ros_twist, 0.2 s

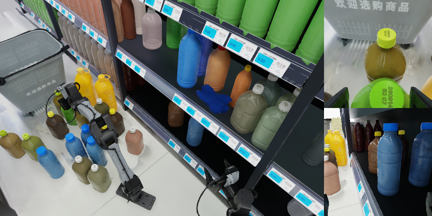R 174 -89 285, 67 74 5, 74 -67 1, 98. L 255 819 213, 20 86 -47, 97 -23 0, 62. Camera -344 -78 1197, 59 28 -75, 42 -91 0

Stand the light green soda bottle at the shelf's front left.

right_twist: {linear: {x: 0.000, y: 0.000, z: 0.000}, angular: {x: 0.00, y: 0.00, z: 0.00}}
right_gripper: {position: 0.098}
left_twist: {linear: {x: 0.002, y: 0.002, z: -0.011}, angular: {x: -0.01, y: 0.00, z: 0.01}}
left_gripper: {position: 0.062}
